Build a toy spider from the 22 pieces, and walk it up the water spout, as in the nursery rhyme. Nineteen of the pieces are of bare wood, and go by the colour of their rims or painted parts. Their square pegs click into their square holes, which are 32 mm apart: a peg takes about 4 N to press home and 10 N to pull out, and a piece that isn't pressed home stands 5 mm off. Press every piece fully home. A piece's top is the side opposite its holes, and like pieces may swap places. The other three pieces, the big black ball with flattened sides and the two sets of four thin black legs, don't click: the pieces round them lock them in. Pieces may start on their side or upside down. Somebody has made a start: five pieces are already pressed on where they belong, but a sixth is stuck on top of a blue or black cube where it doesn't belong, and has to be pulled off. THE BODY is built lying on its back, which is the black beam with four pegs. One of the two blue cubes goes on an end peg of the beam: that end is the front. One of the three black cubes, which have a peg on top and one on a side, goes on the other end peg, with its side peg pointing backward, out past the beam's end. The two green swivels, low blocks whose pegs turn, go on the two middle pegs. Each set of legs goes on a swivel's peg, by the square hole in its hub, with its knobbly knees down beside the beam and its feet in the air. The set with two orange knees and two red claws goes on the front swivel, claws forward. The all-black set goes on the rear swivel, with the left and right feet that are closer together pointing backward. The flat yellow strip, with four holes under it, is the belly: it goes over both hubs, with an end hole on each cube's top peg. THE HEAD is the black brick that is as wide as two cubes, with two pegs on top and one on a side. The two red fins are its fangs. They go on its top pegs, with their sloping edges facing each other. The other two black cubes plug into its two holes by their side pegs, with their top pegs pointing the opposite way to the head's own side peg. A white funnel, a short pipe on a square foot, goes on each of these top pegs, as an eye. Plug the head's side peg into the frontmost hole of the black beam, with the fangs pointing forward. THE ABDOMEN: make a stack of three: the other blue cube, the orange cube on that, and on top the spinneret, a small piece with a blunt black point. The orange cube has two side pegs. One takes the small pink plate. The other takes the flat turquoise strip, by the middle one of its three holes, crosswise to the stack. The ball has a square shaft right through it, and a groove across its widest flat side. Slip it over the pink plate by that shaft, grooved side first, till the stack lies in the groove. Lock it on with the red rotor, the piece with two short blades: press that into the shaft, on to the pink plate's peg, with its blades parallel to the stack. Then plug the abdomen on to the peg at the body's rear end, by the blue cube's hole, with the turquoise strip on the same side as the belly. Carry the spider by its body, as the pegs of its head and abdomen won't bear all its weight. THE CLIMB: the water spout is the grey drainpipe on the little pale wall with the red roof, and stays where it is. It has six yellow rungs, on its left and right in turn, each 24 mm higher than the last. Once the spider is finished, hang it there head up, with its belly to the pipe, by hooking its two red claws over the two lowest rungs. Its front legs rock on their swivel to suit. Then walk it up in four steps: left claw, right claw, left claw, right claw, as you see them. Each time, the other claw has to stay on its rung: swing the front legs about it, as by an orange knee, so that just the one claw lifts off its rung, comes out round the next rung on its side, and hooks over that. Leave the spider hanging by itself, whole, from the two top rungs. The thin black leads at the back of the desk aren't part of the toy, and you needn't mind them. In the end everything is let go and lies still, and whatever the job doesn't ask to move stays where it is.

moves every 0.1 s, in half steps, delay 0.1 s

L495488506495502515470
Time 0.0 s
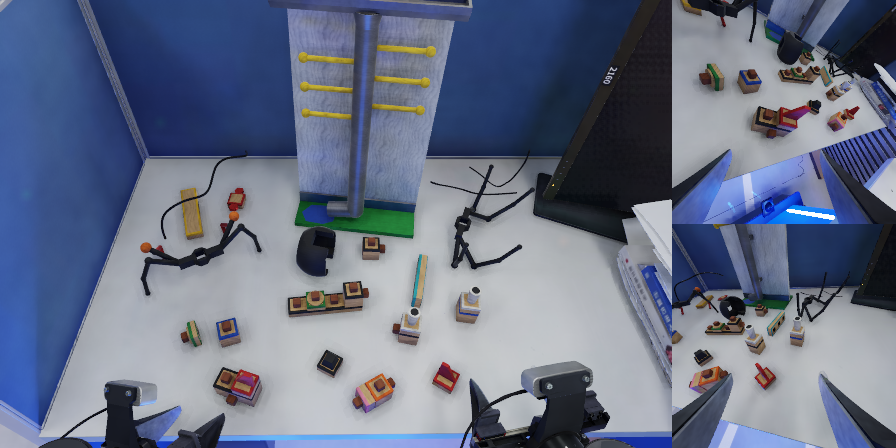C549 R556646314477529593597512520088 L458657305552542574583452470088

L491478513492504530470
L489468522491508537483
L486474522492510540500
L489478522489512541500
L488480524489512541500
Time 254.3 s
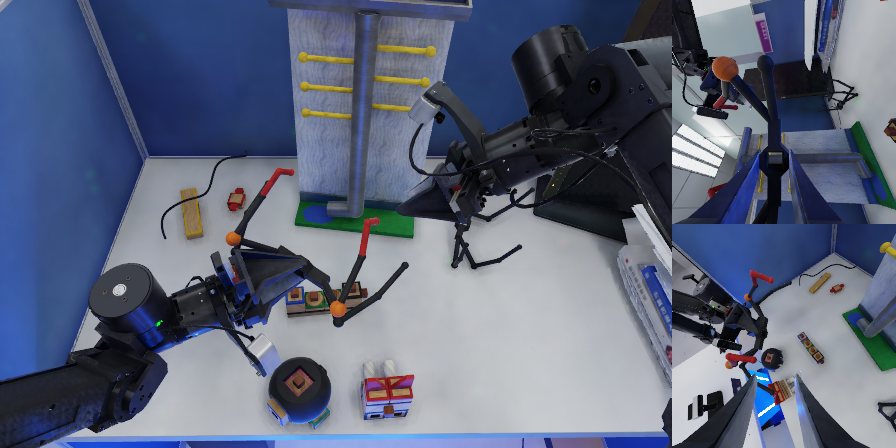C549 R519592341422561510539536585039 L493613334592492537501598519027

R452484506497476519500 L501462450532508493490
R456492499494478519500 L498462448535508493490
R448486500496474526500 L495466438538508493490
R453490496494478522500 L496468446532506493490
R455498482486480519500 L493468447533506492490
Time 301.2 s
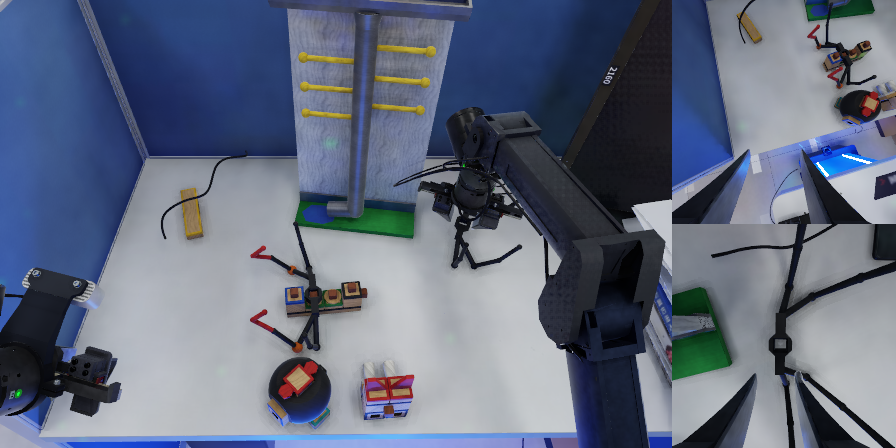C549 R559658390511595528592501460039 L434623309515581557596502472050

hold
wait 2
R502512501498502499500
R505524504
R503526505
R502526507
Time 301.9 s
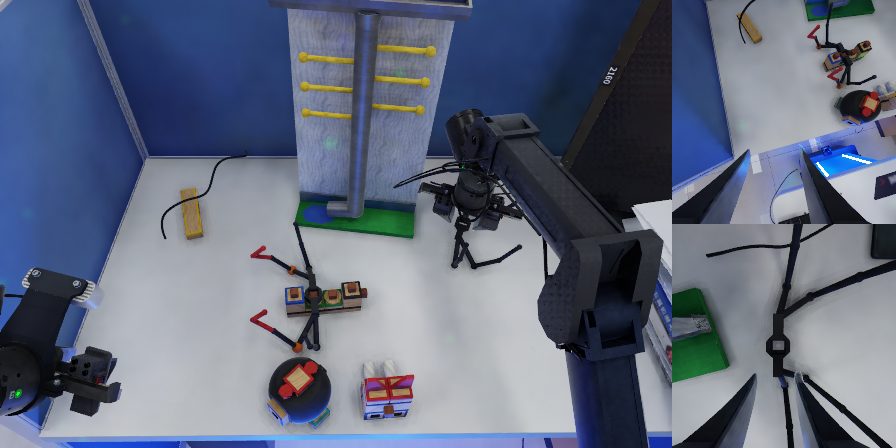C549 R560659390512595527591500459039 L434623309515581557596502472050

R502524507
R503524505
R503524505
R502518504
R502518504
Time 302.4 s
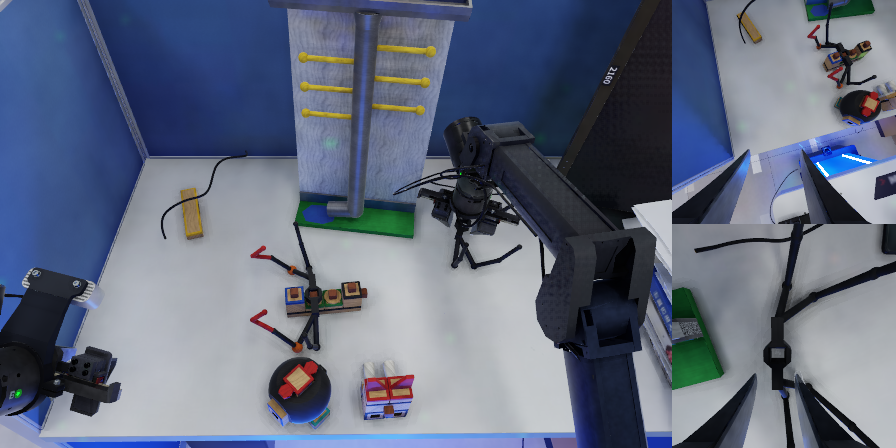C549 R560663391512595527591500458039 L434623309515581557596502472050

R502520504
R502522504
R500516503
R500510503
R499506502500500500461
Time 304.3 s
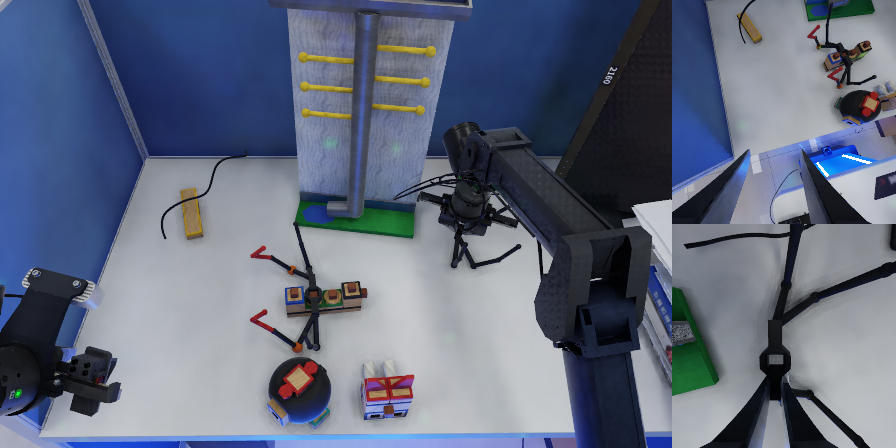C549 R561666392513595527591500458012 L434623309515581557596502472050

R486438480499496502490
R473424455497492500490
R454416434497488500490
R441412425500484500490
R441430431498484499490
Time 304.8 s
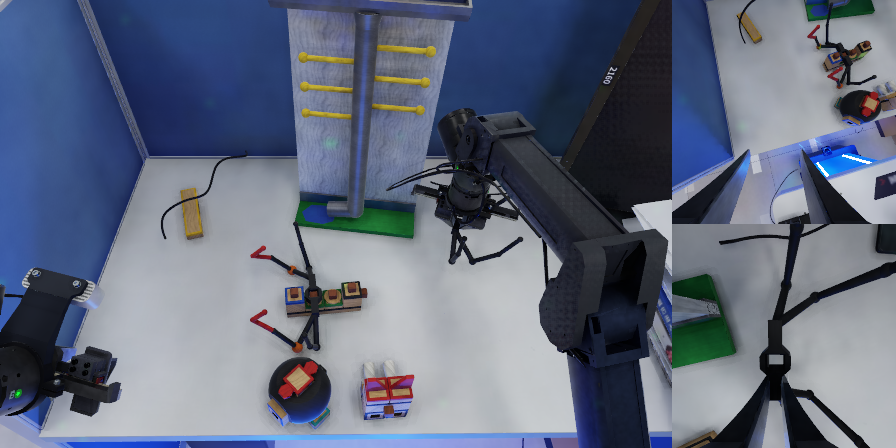C549 R555654385511596527593500463012 L434623309515581557596502472050

R445448442498484499490
R451460447498486499490
R448462447500484497490
R447460449500484497490
R444464449500484497490
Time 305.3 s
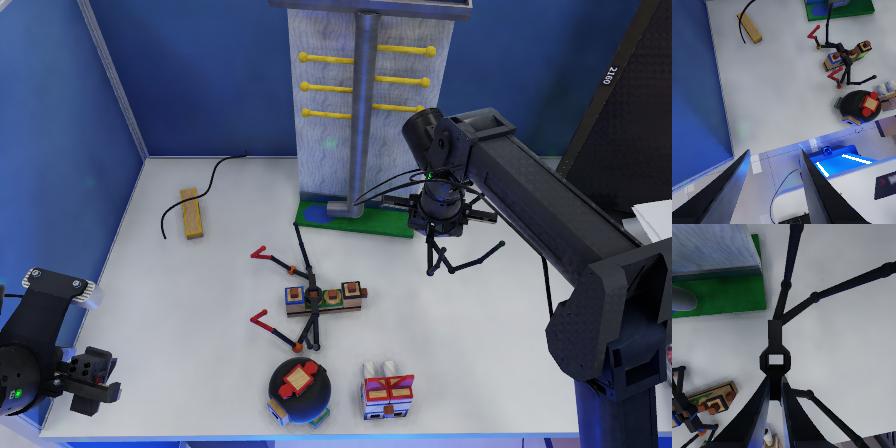C549 R540646373507596528597499477012 L434623309515581557596502472050

R445470447498484499490
R447472449498484499490
R447474449500484500490
R445476447501484498490
R445476447501484498490
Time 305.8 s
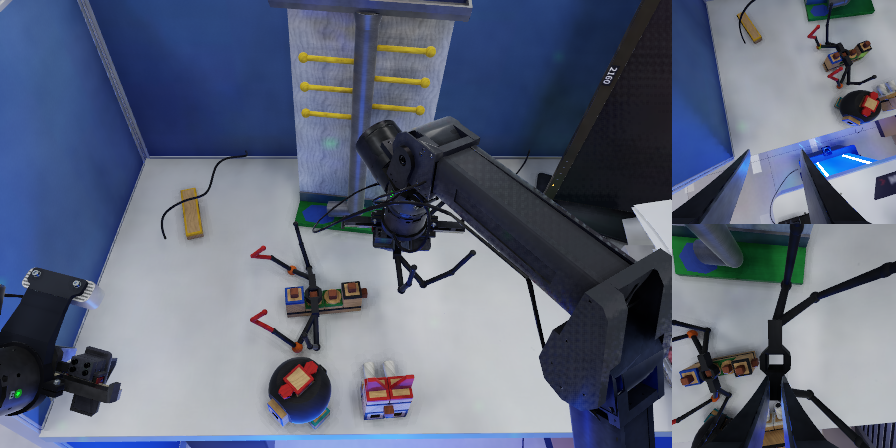C549 R524643362504596528600499492012 L434623309515581557596502472050

R445474450501484498490
R447482451501484498490
R447490451500484500490
R447494454502484501490
R456514478503490503490
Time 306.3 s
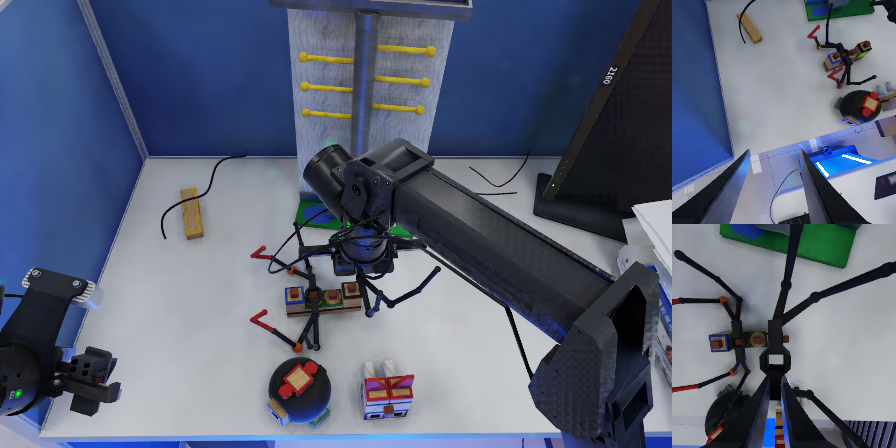C549 R509643351500596529600498507012 L434623309515581557596502472050

R463532500
R472536511500500503490
R486540507
R494532500
R497526500
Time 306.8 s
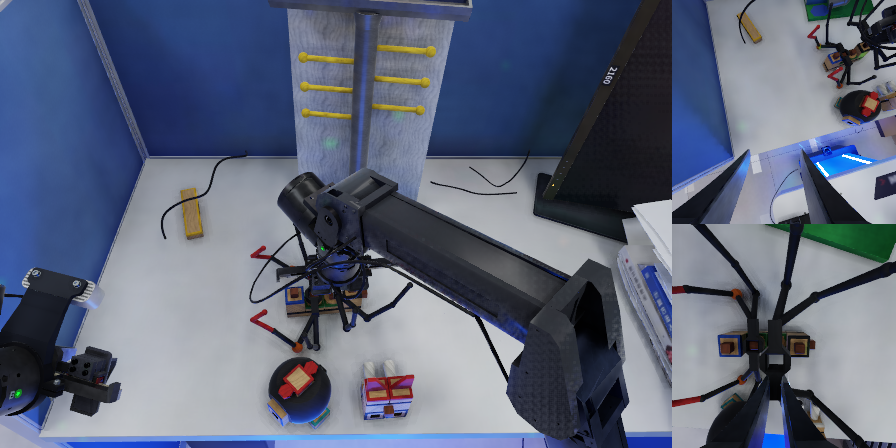C549 R502654351498596529599499510012 L434623309515581557596502472050

R497518500
R498506499
R500502497
R501504496
R501506496
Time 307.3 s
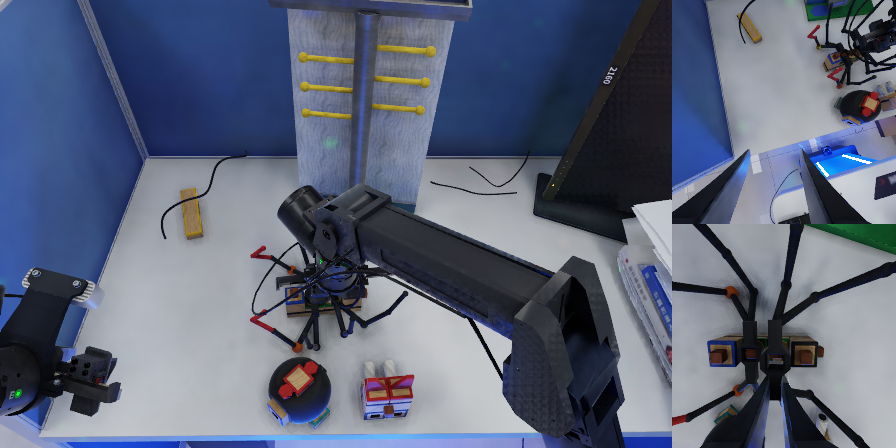C549 R501659352497595530599500510012 L434623309515581557596502472050

R501506496
R501506496
R503506497
hold
R501494496
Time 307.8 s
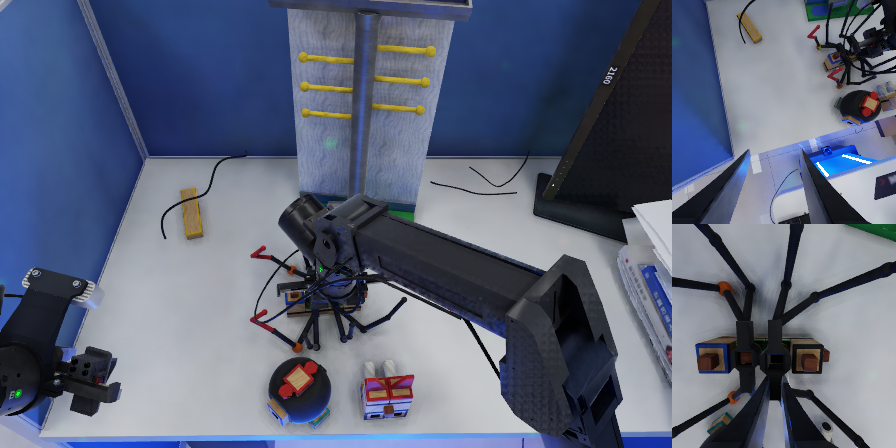C549 R501663352497595530599499510012 L434623309515581557596502472050

R501490496
R501490496
R501490496
R501490496
R501490496
R500492497
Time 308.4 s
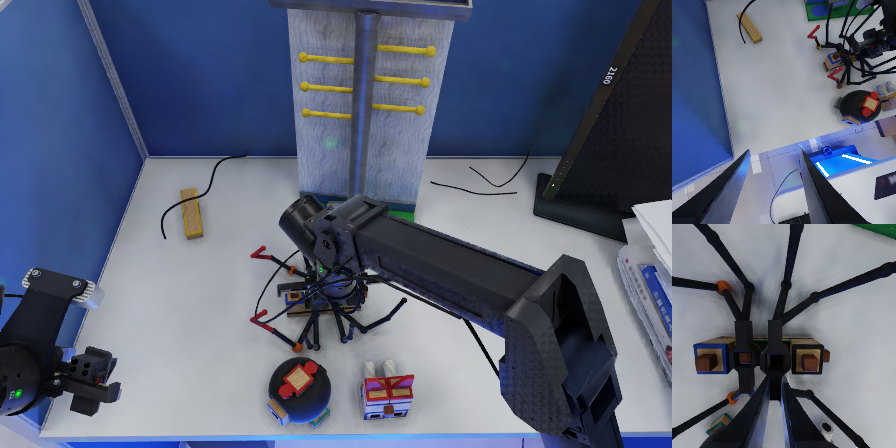C549 R501663351498596529599499510012 L434623309515581557596502472050

R501494498
R500494500
R500496500
hold
hold
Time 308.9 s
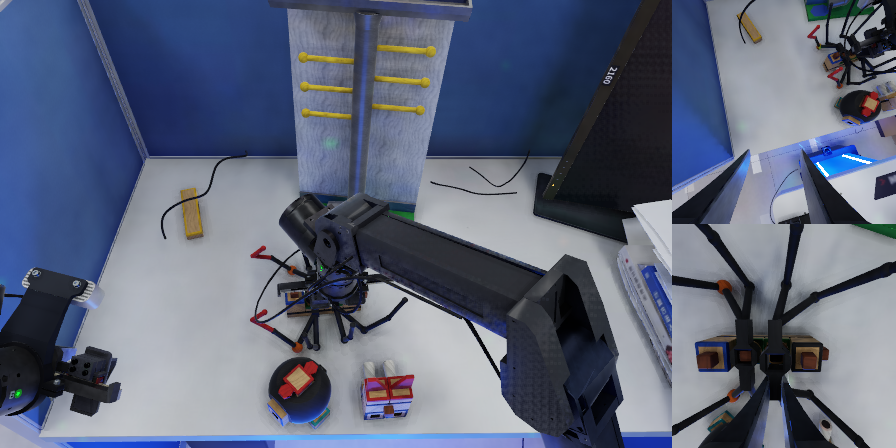C549 R501662351497596529599500510012 L434623309515581557596502472050

R500500500
R500502497502500501490
R500504497
R497504500
R496504502
R497504500
R497506500
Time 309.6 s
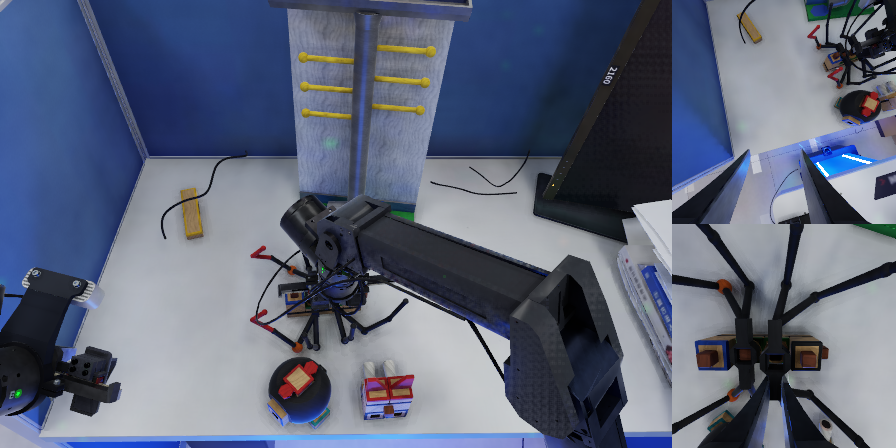C549 R501662351497596529600500510012 L434623309515581557596502472050

R499506502
R499508502
R499510502
R499514502
R499516502
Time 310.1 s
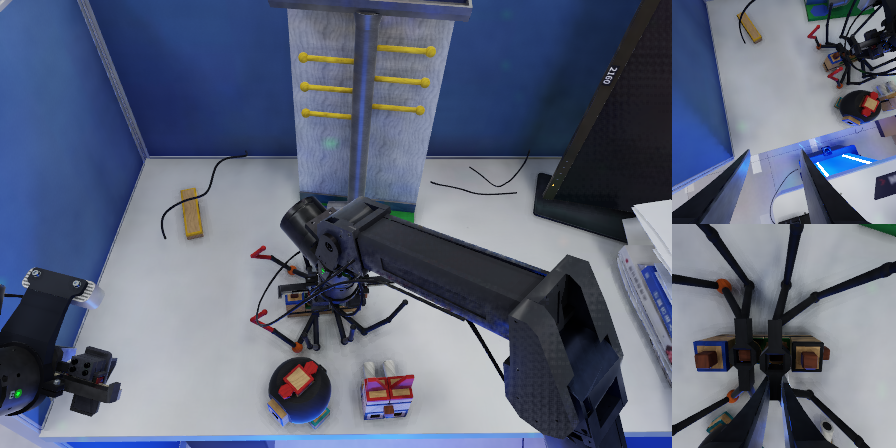C549 R501663351497595530600500510012 L434623309515581557596502472050

R500518500
R499520502
R500516500
R500512500
R500512500
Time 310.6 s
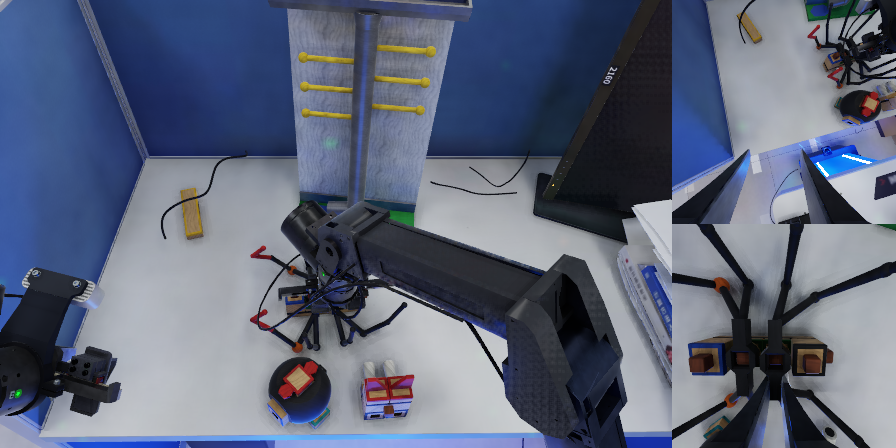C549 R501664351496595530600501510012 L434623309515581557596502472050

R500510500
R500510500
R500508500
R500506500
hold
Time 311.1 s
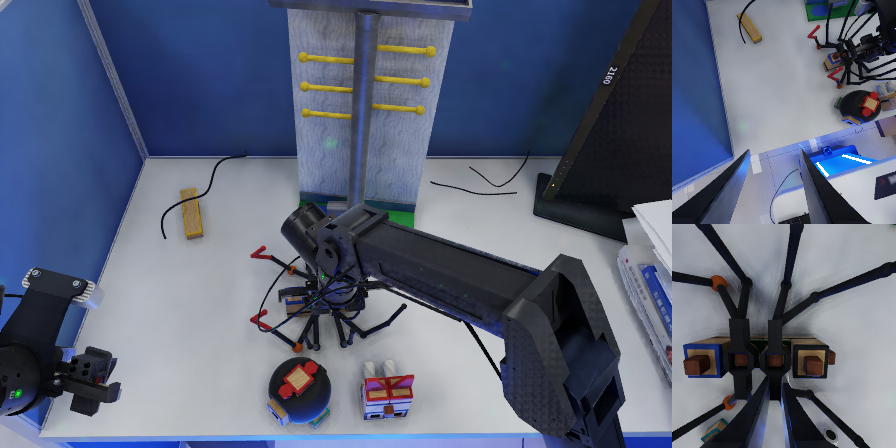C549 R501666351497595530600501510012 L434623309515581557596502472050

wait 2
R500502500500500500514 L501492527500496500508
R500502500500500500512 L498484554500490500508
R501486496500500500508 L497482574500486500500
R502470491 L496484575500486500500
R504460490 L495488573500486500500
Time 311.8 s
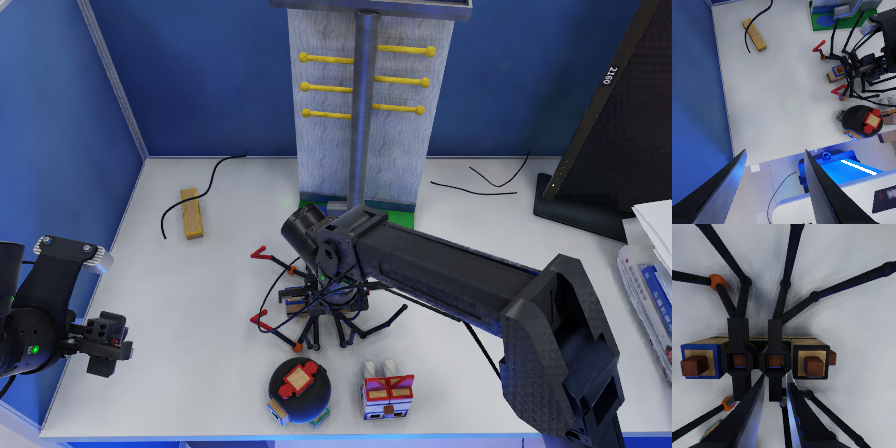C549 R502666351497596529599500510023 L435620319513582556597501476057

R511448494 L495494573500486500500
R524446494503500503500 L496498575500484500500
R529444494 L496498575502484501500
R520462496 L495498549502490501500
R532466496500498503528 L495502549503490500500
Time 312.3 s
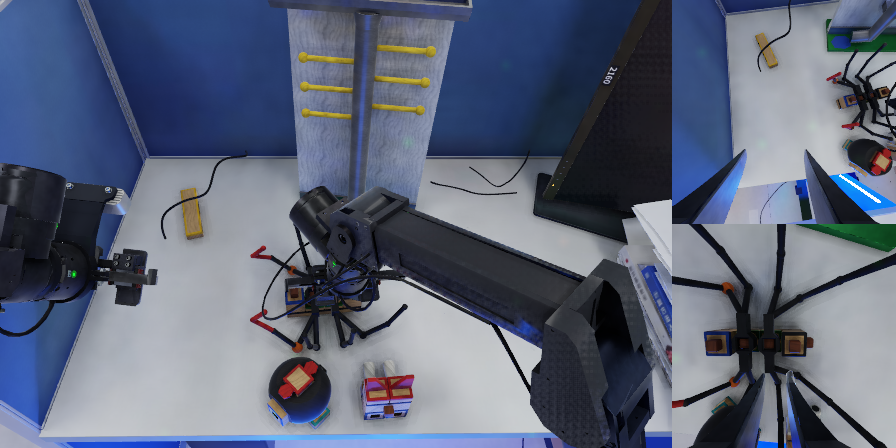C549 R505655350496595531600501510023 L435619337508582557599501485057

R546456495502496504528 L497506561500488500500
R558442497503496505515 L496510575500486500500
R538460499 L495506549502490501500
R536468492502496501500 L495508546502490501500
R546464484502494501500 L496512560502488501500
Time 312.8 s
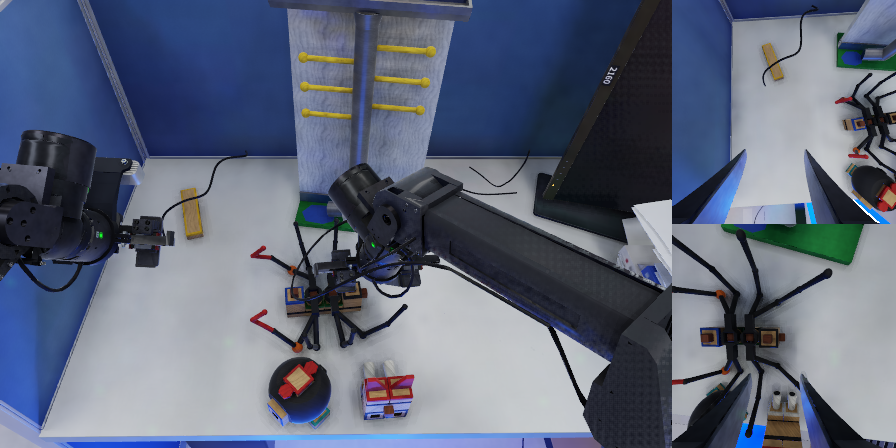C549 R515647349493594532599504511049 L434621350504582557600501492057

R559448487505496504500 L495522573502486501500
R538464493 L495514546502488501500
R536472486503496503500 L493514544503488500500
R545470478503494503500 L493520557503488500500
R560454480507496504500 L495532570502486501500
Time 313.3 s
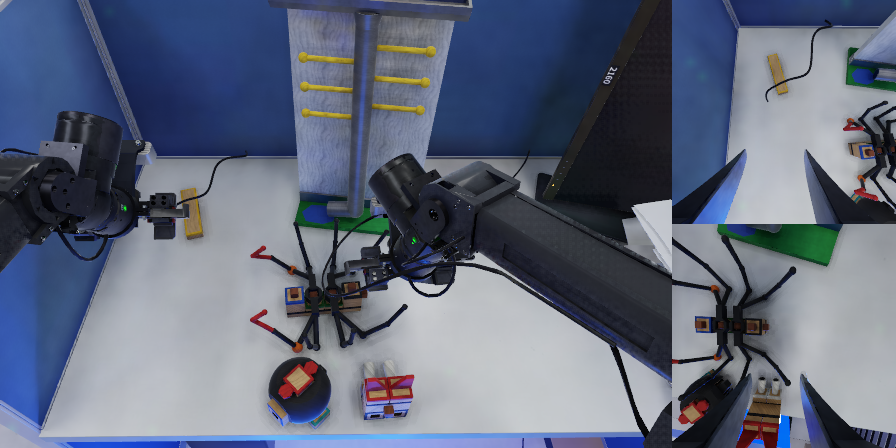C549 R525639346490593534599506513049 L434626363499582557600501500057

R537468487506496502500 L495520543502490501500
R535474480503496503500 L494518540502490501500
R546474471503494503500 L495524554503488500500
R560462470506494502500 L495540564502486501500
R535474480504496501500 L494526537502490501500
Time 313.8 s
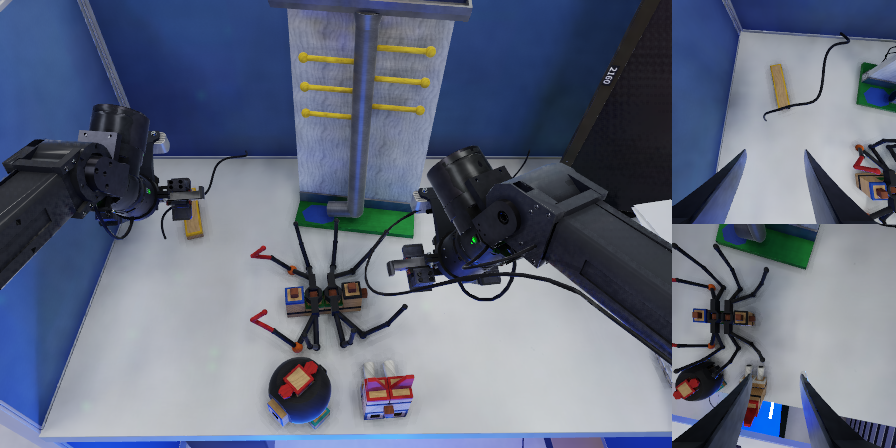C549 R537631342487591539599508515049 L434634377495582557600501507057

R534482473504494501500 L494524537502490501500
R544480464507494501500 L494530550504488501500
R555470460510496501500 L493550557502486501500
R532480475507496501500 L494532534502490501500
R532488469506494500500 L493528533502490501500
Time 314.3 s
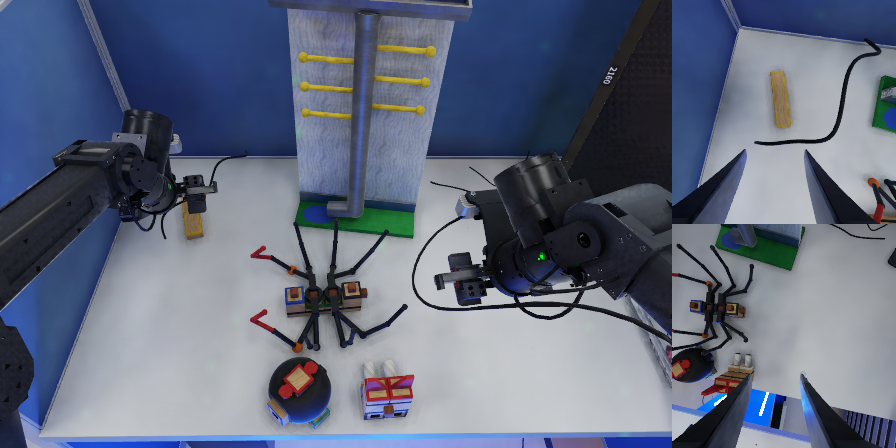C549 R548625335486589544598507517049 L434644387491582556599501514057

R541488459507494501500 L492534546504488501500
R550480451510494501500 L491554550502488501500
R547486446511492499500 L491558545502488501500
R543494444511492499500 L492546540503488503500
R533496452510494498500 L491536535503488503500
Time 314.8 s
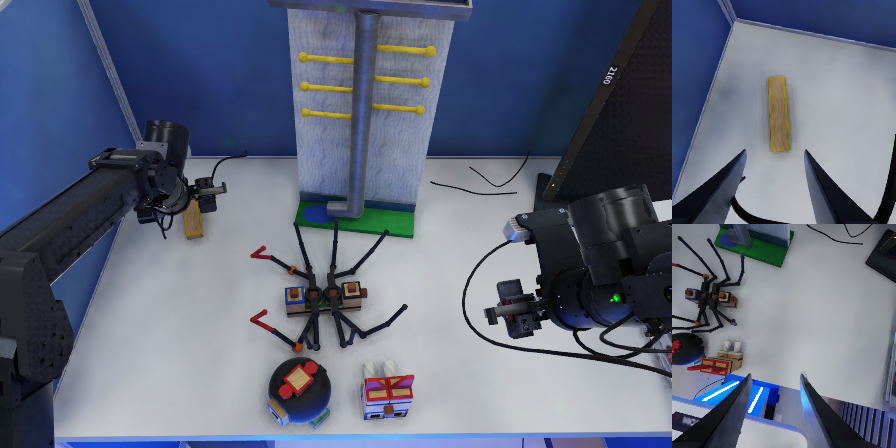C549 R559622325485585550598505521049 L433655397487582556598501521057

R519498469507494498500 L493522523503492503500
R514502475504494498500 L494516516502494501500
R514502475506496500500 L494512513
R511502475506496500500 L492512512
R508502478 L492512509
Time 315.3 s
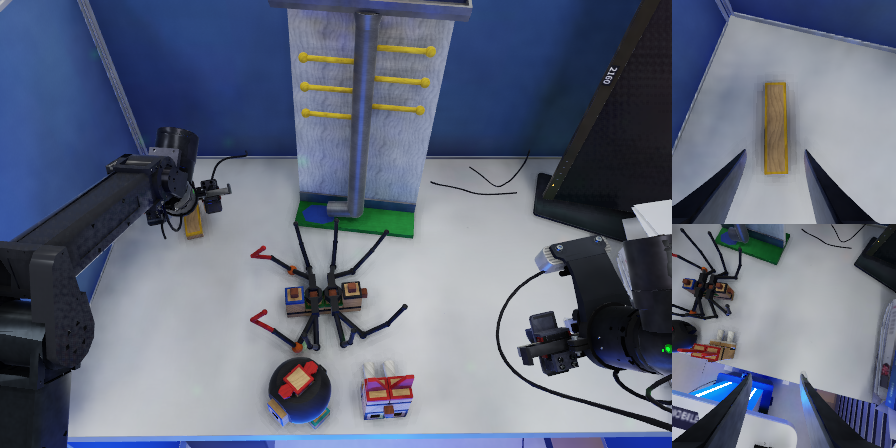C549 R564622317485582555597503523049 L433662402485582556597501524057

R507504482503496500500 L493508508
R506502484 L493506508502496501500
R505502485504498498500 L493506508
R503502487 L493506508
R506502490503498500500 L495506506
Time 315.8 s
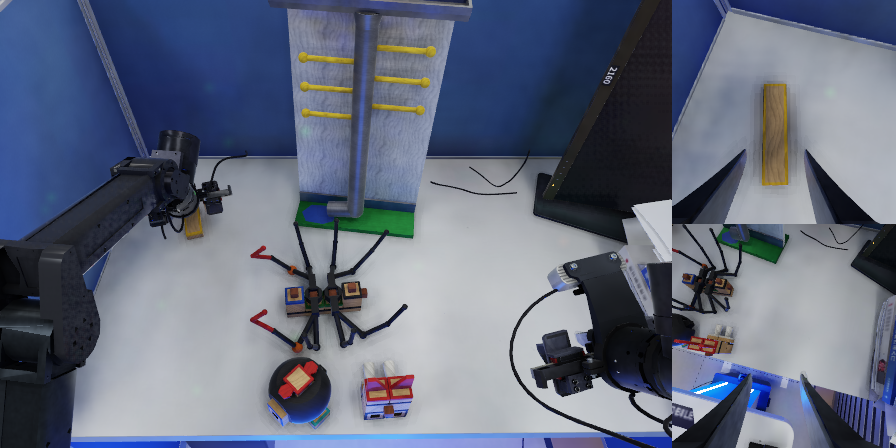C549 R566623313484580558597501525049 L432665404485582556597501525057

R504500493 L495502503
L496498502
L496496502
L494498500
L494498500
L496498499
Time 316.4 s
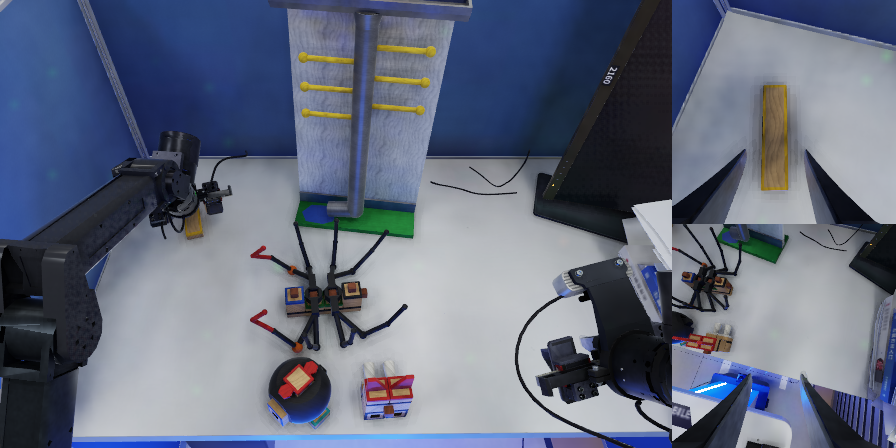C549 R567623312484580558597501525049 L432665405485581556597501526057

hold
hold
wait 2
L498512509
L497522516
L497520513
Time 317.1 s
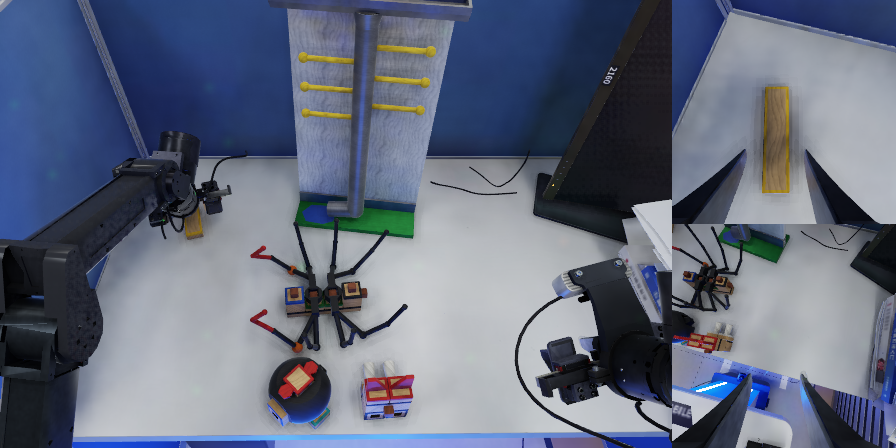C549 R567623312484580558597501525049 L432666405484581556596501527057

L496518510
L498512514
L497514513
L499516510
L502508507
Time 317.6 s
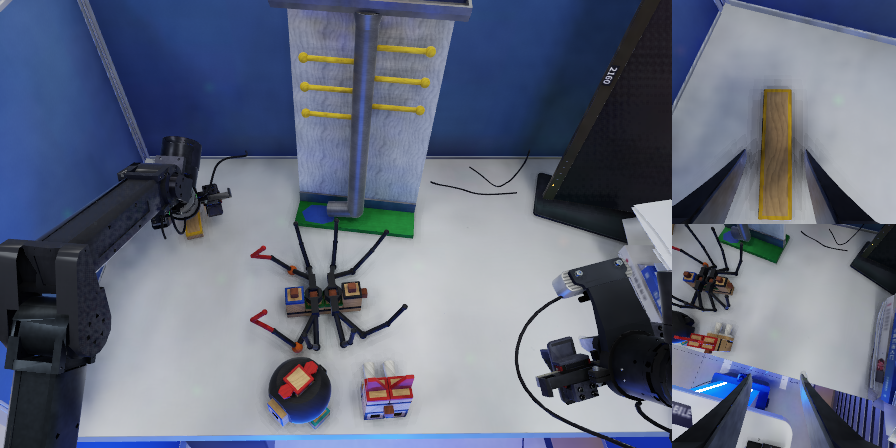C549 R567623312484580558597501525049 L430670408483581556596501528057

L501508508
L499510510
L499512510
L503508505
L505504504
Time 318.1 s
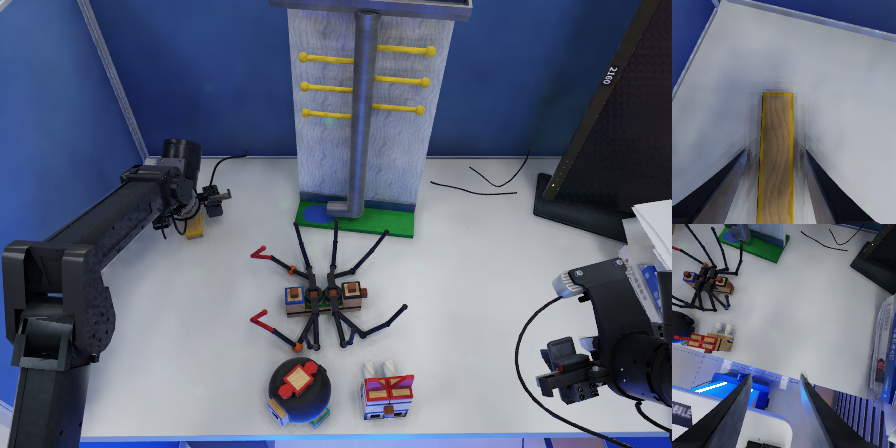C549 R567623312484580558597501525049 L430672409483581556596501528057

L506502502501502498460
L504502501500502500460
L504502501500502500460
L504500501500502500470
L504500501500502500470
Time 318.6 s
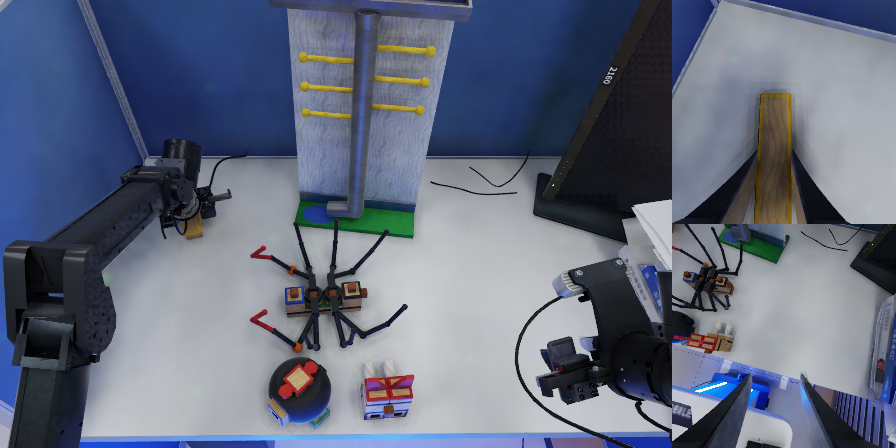C549 R567623312484580558597501525049 L430673410483581556596501528031

L503500500500502500470
hold
hold
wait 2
L501478498
L501456498
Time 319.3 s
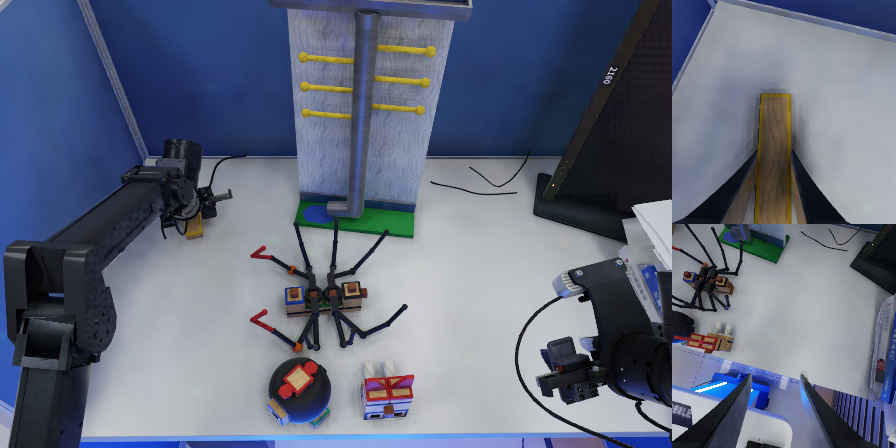C549 R567623312484580558597501525049 L430673410483581556596501527031

L515426497497510500490
L530404496496518502490
L547402485493528502490
L556416472490536502490
L560444462486540504490
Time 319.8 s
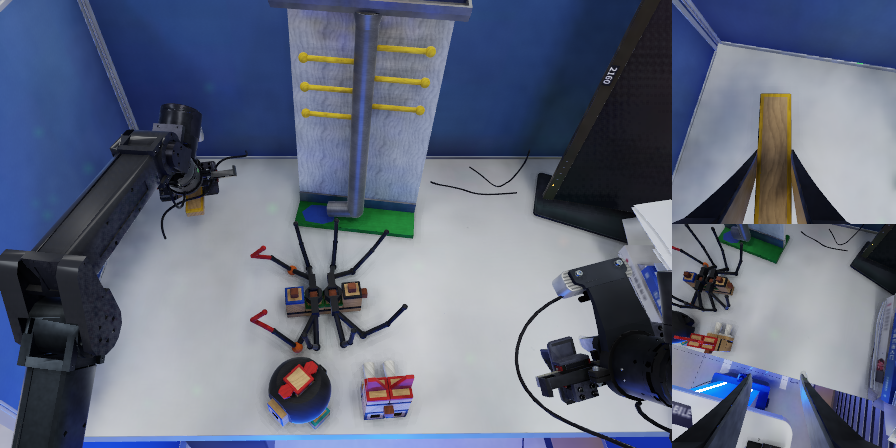C549 R567623312484580558597501525049 L437655410491582557599502514031

L558454460489540504490
L559464459490542505490
L561464460492542503490
L560466462496542502490
L559470459494542500490
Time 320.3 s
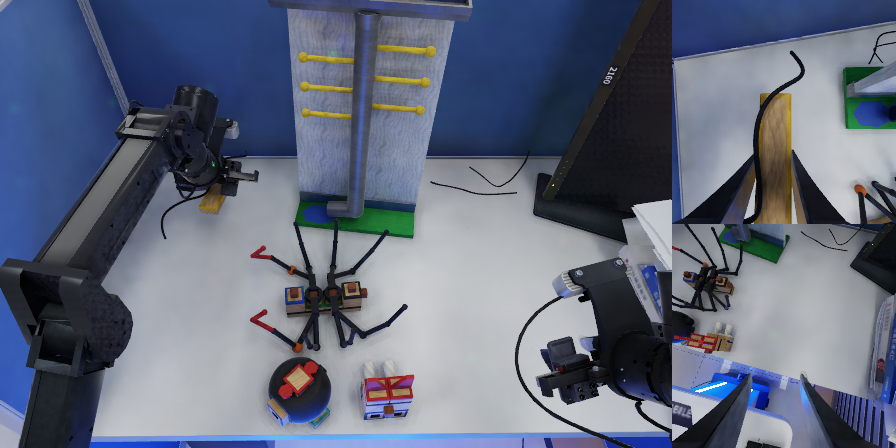C549 R567623312484580558597501525049 L453646400508586550597504477031

L559474459497544500490
L559478456497544500490
L558478457498544499490
L558476457498544499490
L556478451498544499490
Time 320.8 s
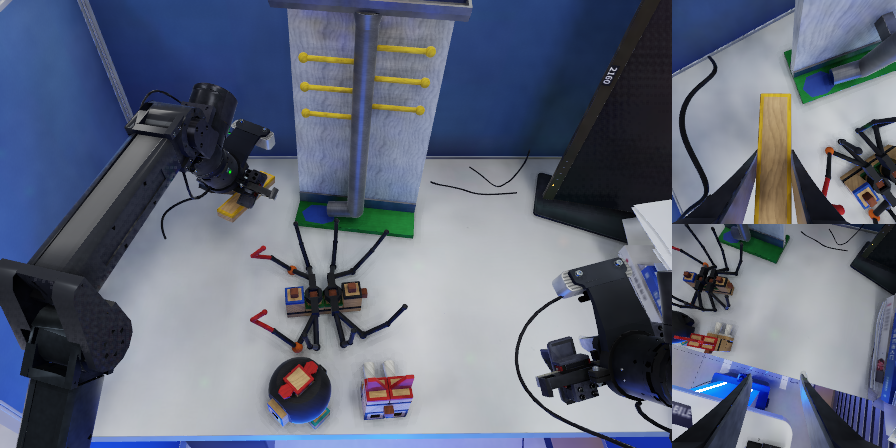C549 R567623312484580558597501525049 L466642392523588543586503448031

L556478448498544499490
L554474449501544496490
L553478448501542496490
L553480445501542496490
L552480442502544494490
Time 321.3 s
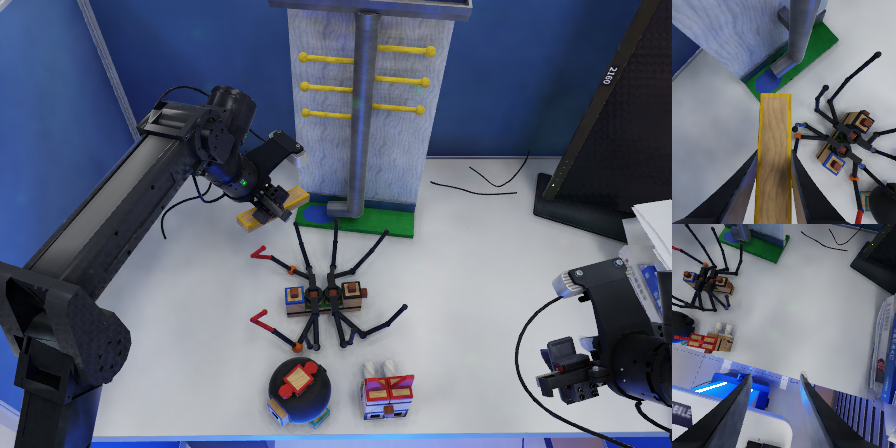C549 R567623312484580558597501525049 L479639380537587532563501422031

L551484441501544493490
L548488444502544491490
L547498443502544491490
L550504442504544490490
L544520449506538490490
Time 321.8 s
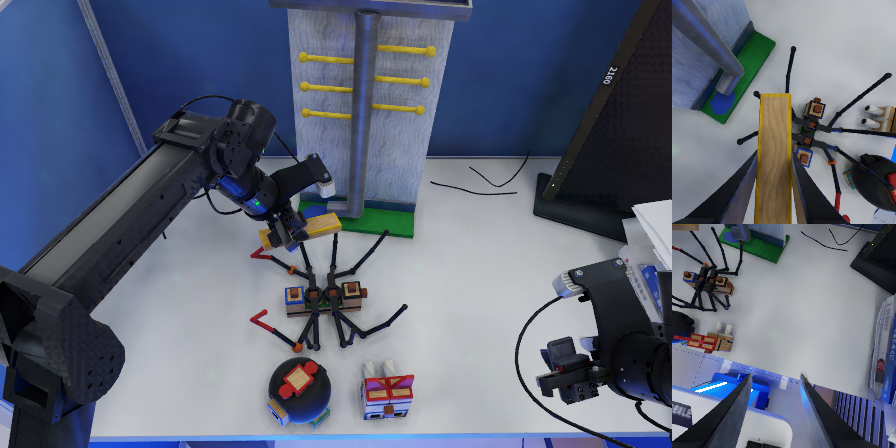C549 R567623312484580558597501525049 L490639367550585517533499406031

L538534453506534490490
L526526470505524491490
L518524479505516491490
L513522482504512493490
L512522484504510493490
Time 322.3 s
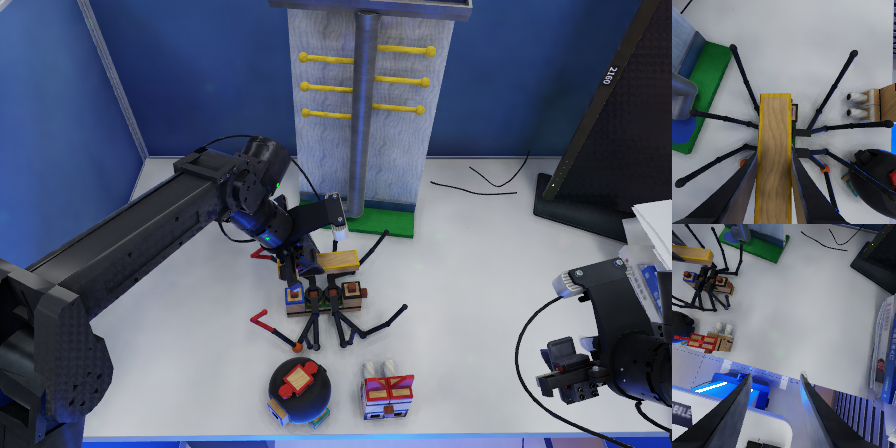C549 R567623312484580558597501525049 L496648358556583508513501401031

L510516485501508493490
L509504489501506493490
L507502495501504496490
L505504497
L504506495
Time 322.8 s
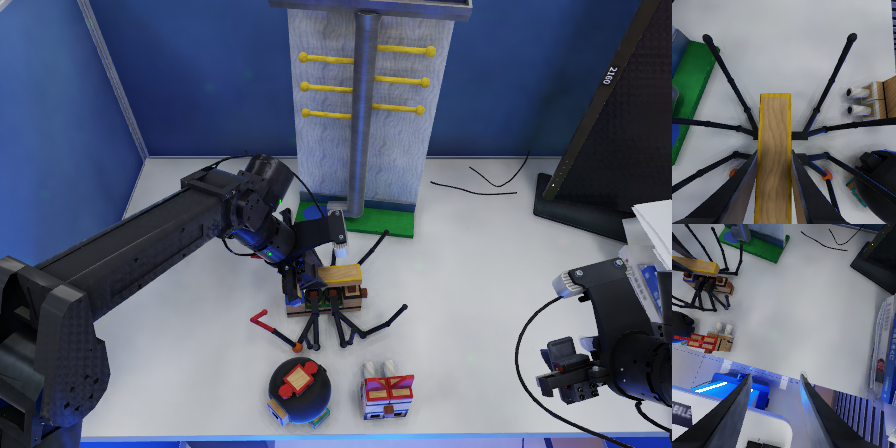C549 R567623312484580558597501525049 L498653356557582507509502400031

L503510497
L503510497
L503512497
L501510496
L503504497
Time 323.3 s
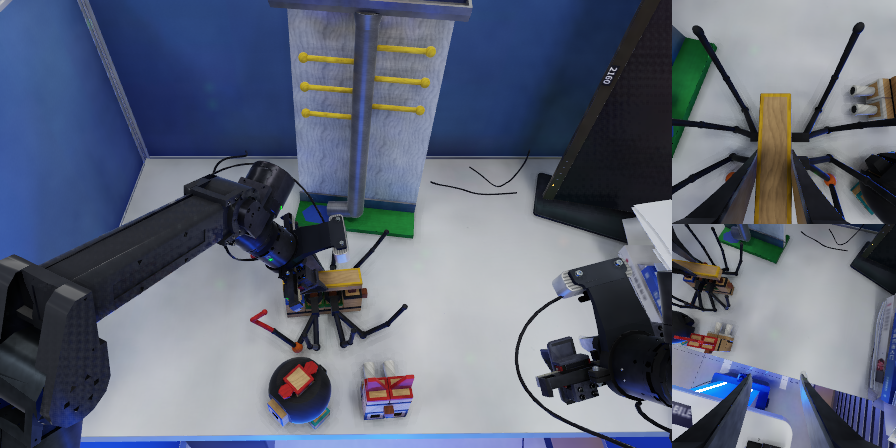C549 R567623312484580558597501525049 L498656356558581507509502400031

hold
hold
hold
hold
hold
hold
